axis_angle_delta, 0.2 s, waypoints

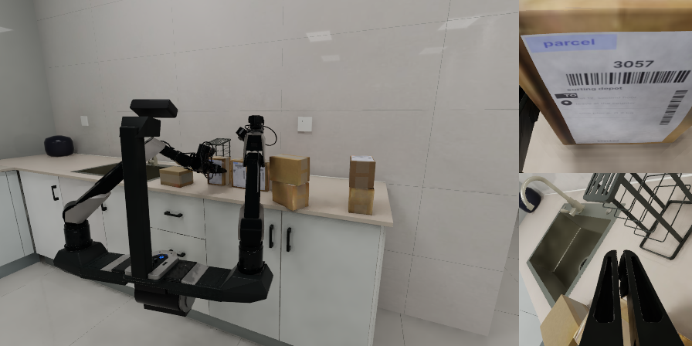R 600 -130 248, 74 67 -10, 42 -57 -70, 0. L 525 -19 79, 93 -14 -33, -15 -99 -1, 102. Camera -737 -523 371, 95 20 -22, 21 -98 0

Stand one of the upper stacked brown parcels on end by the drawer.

right position: 0.0 0.0 -0.2; rotation: -0.78 -0.19 -0.60 0.2; gripper: 0.0
left position: -0.7 -1.3 -0.2; rotation: -0.41 0.15 -0.90 2.2; gripper: 6.2
